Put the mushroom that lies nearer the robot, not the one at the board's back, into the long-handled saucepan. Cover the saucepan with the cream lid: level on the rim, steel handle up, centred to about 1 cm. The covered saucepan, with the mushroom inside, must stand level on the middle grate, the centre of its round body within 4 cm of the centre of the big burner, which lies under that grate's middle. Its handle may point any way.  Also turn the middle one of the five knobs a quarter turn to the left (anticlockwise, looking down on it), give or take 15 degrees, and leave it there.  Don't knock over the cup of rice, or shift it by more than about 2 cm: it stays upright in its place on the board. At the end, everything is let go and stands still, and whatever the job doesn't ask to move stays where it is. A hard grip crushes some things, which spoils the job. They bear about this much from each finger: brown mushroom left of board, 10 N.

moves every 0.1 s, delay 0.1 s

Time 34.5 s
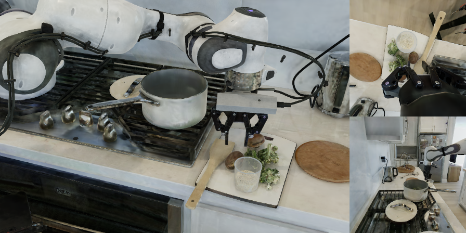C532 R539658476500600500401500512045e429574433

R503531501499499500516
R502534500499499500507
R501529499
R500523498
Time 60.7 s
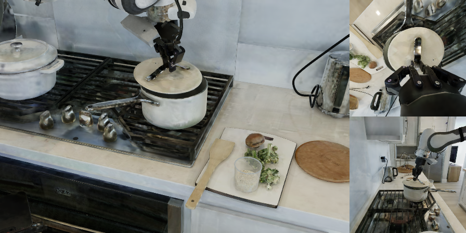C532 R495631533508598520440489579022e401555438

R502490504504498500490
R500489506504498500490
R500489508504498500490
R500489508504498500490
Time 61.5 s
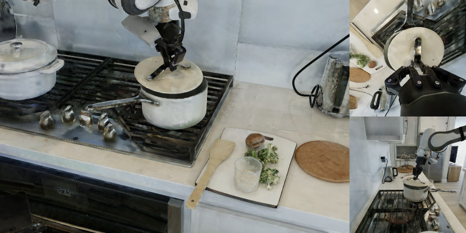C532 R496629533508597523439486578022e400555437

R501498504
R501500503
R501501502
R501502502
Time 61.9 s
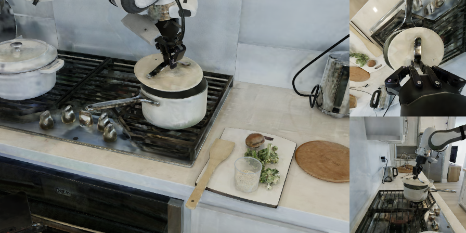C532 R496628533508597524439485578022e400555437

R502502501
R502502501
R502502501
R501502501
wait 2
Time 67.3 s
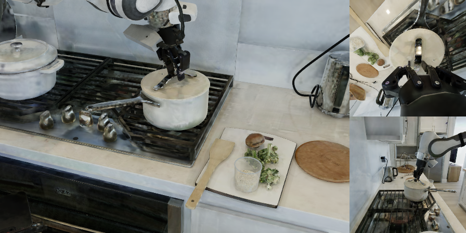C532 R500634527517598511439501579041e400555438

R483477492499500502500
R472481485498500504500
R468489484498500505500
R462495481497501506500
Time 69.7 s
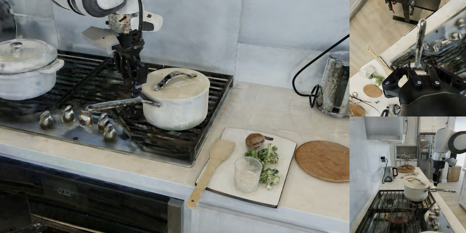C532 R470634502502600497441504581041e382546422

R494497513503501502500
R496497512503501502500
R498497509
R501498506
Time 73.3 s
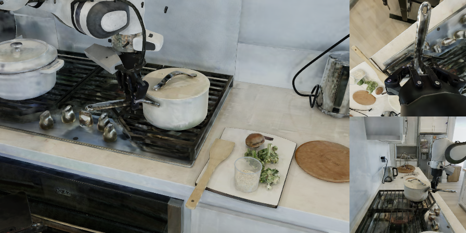C532 R470647506500600500440500580023e386547426

R498500497499499500477
R498500498
R498500498
R499500498
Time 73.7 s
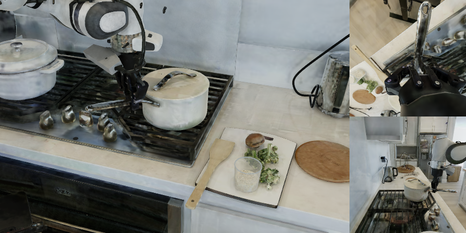C532 R469647506500600500439500579023e385547425

R499500498
R499493498
R499485498
R499483498
R499481499
R503482496500492500490
R506483492501484500490
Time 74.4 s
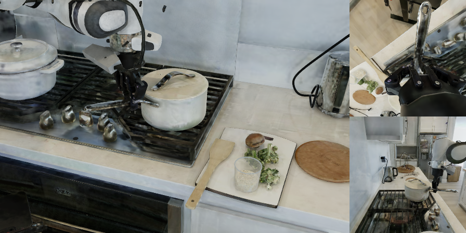C532 R469647505500600498438501578023e385547425

R508484490501478500490
R509484490502475500490
R508485493502473500490
R506485496502472500490
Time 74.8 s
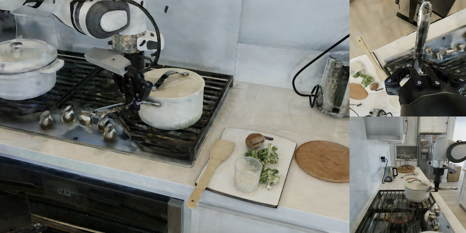C532 R471646500500600497421501561023e385547424

R505485500502472500490
R504485502502472500490
R505485507503472500490
R506485512503472500490
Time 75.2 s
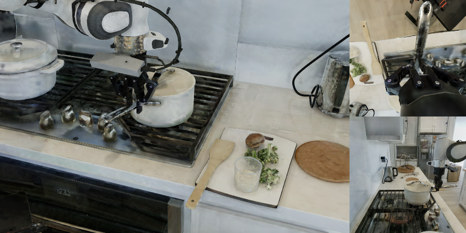C532 R472646498500600497408501540023e385547423

R507485520503472500490
R509485527503472500490
R510485536503472500490
R512486544503472500490
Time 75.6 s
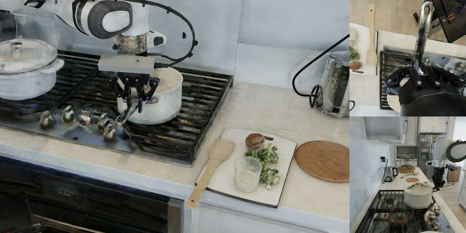C532 R472646499501600496400501509023e386547424

R510487552503474501490
R508489558503476501490
R503489559503480501490
R499489559503483501490
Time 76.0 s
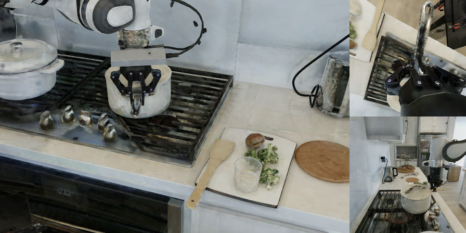C532 R473646509501600497401501484023e389549429

R496488560503486501490
R495488559503487502490
R493488558503489502490
R492488557502491501490
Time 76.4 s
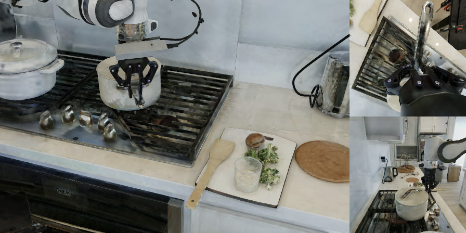C532 R469646521501600497404500471023e392551434

R489488555502494501490
R487488553502497501490
R485489550
R485490548
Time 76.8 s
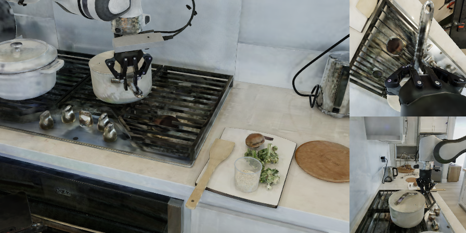C532 R465645531501600497406500465023e394553438

R486490544503502501490
R487490541502503500490
R491491535503503500490
R492490534503503500490
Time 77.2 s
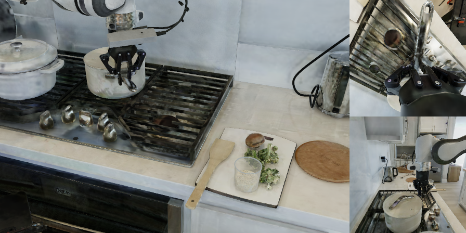C532 R460645538501600496407500464023e394554442

R489491536504503501490
R491491534503502501490
R494495529503503501490
R498498524503503501490
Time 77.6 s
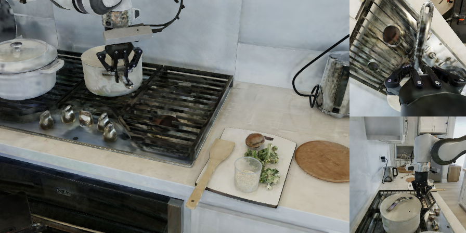C532 R457645542501600497407500464023e394555443

R501500520503503501490
R502502519503503501490
R502503519503503501490
R503503519504503500490
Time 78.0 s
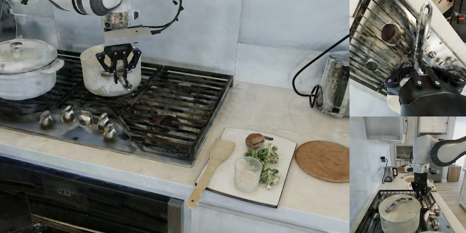C532 R457647542501600496407499464023e395556444

R503502519504503500490
R503501519504503500490
R502500519504503500490
R502500519504503500490
R502500519504503500490
R502500519504503500490
R502500519504503500490
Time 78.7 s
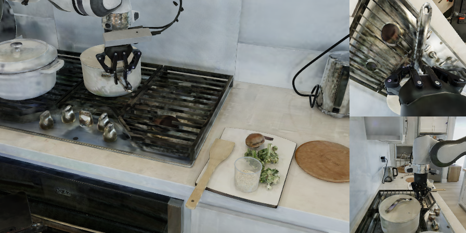C532 R457647543501600497407500464023e395556445

R502500517503502500490
R501500513502502501490
R501500507
R501500503
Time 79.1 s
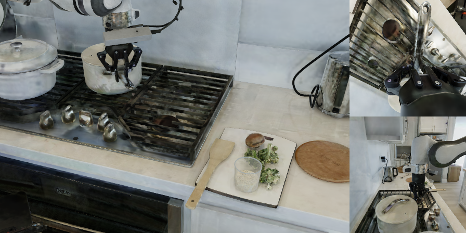C532 R457647547501600499406501466023e396557446

hold
R500500497
R500500496
R500500495
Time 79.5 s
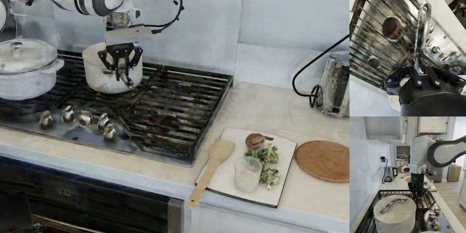C532 R457647548501600500406501467023e396557447

R500500495
R500500495
R499500495
R500500495
R500500495
R500500495499499500519
R500500495499499500519
R500500495499499500519
R499500496499499500511
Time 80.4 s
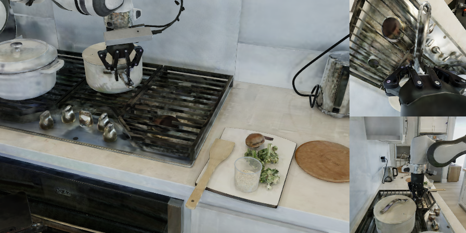C532 R457647548500600500406500467035e396557447

R498500497
R498500498
R498499499
R498499499
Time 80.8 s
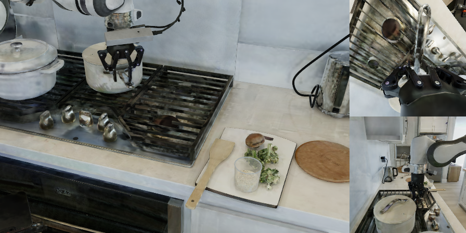C532 R458647547500600499406500467042e397557447

R498499499
R498499499
hold
hold
R499482499
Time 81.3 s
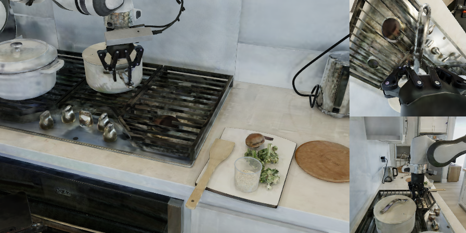C532 R457647548500600499406500466042e396557446

R500464498
R502448497500500500540
R503438498501500499540
R504437497501500500540
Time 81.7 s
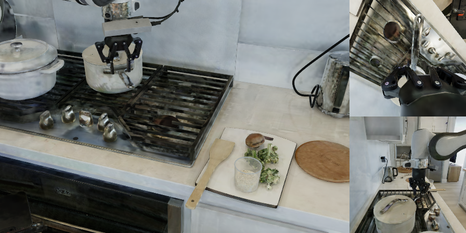C532 R457635546501600499406500466055e394556444

R505439497501500500532
R506459499501500501522
R506479502501500501513
R506495504
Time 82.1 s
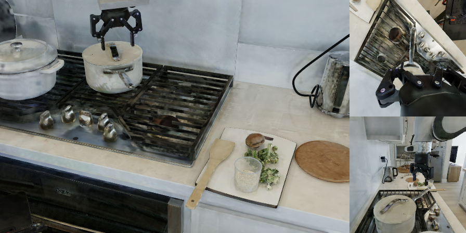C532 R456619544502600499406502466086e392554442

R506503505
R506504505
R506504506
R506503506
